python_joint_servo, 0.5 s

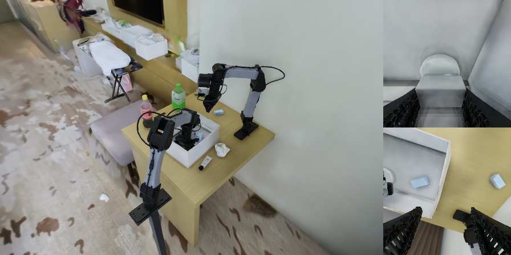R joints 50 85 90 -90 0 31, 164 -200 220, 7 8 -99, 33 -94 -5, 86. L joints -73 116 95 -82 -2 12, 103 86 80, -4 24 -97, -100 -8 2, 61. Camera -546 628 1040, 54 -51 -67, -68 -73 0
right.servo_j([0.873, 1.477, 1.579, -1.565, 0.004, 0.533])
right.gripper.move(0.086)
left.servo_j([-1.273, 2.031, 1.653, -1.424, -0.031, 0.204])
left.gripper.move(0.061)

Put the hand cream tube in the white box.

left.servo_j([-1.269, 2.017, 1.654, -1.410, -0.034, 0.200])
left.gripper.move(0.076)
